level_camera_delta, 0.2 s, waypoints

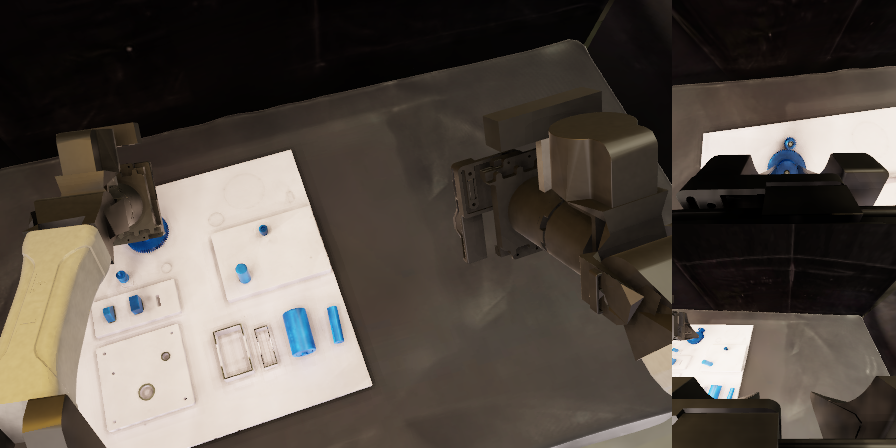R 167 543 271, -25 66 71, 95 0 33, 74. L -280 735 346, -12 82 56, 98 1 19, 30. Camera 766, 0 90 43, 100 0 0

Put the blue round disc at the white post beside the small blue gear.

R500500500500500500500 L500500500500500500515
